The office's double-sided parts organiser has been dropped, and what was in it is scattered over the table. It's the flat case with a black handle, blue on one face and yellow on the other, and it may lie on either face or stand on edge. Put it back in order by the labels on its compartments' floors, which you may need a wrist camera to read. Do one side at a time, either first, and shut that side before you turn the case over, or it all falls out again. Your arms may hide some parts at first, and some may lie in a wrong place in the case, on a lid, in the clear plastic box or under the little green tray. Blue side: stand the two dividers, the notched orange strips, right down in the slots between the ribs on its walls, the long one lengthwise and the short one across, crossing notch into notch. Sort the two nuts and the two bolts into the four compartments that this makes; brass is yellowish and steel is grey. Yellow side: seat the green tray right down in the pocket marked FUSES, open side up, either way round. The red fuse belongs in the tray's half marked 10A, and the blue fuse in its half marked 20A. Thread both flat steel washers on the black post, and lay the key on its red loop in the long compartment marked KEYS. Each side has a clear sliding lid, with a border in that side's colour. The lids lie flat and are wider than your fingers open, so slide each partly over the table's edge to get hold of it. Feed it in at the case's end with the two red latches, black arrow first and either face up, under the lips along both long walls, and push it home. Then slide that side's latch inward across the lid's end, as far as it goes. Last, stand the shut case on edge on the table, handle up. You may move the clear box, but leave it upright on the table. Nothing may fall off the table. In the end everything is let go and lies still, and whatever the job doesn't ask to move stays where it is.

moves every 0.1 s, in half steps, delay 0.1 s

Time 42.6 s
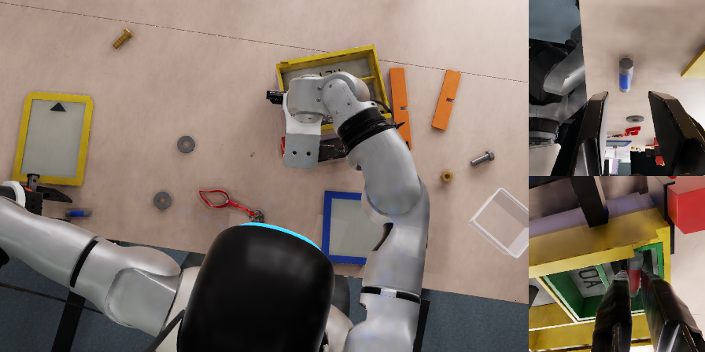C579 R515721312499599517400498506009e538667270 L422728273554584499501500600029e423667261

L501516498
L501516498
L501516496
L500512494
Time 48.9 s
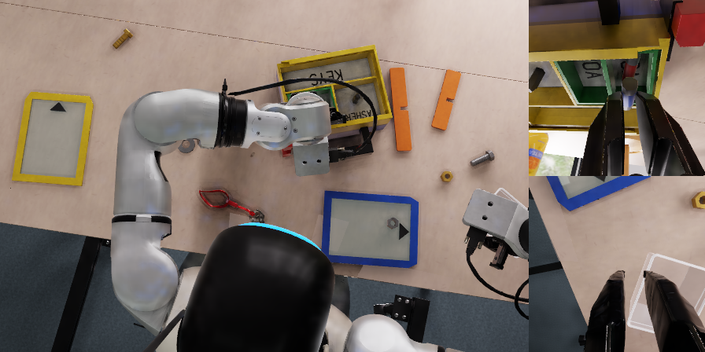C579 R582712262476596511544501590015e575653217 L516714312503594535401507490009e470663292

R503500497 L539484505499496504492
L535484506499496502492
L533482507499498502492e539478490
L533482505498498501492e539478490
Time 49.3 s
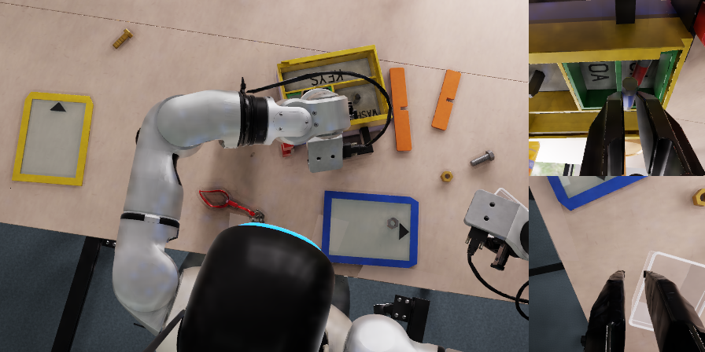C579 R582712261476596511545501589015e575653217 L519715313495594533401500485009e476664291

L534486502498498501492
L534488500
L529486498500504494492
L527486494500506492492
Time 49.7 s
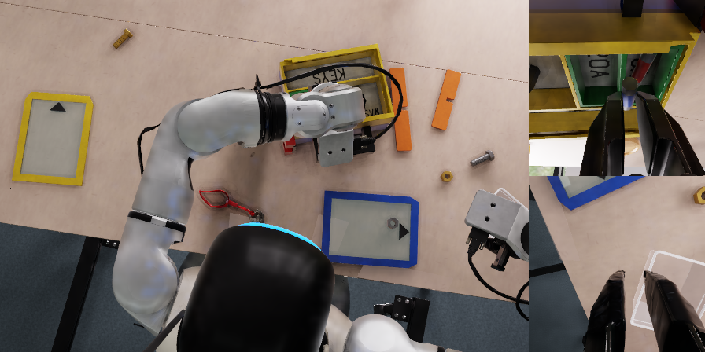C579 R582712261476596511546502589015e575653217 L520715315489594531402495480009e481662289

L527486492500508492492
L527486492500508492492
L527486492502508491492
L527486492502508491492
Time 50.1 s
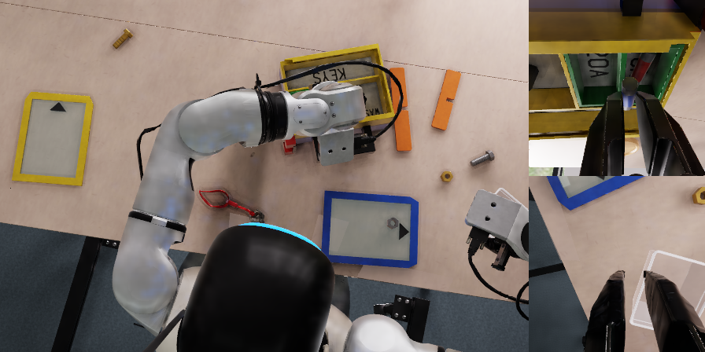C579 R582712261476596511546501589015e575653217 L520715315488594531402495480009e482662289

L524486491502508493492
L517488495501504496492
L504492499
L495494506
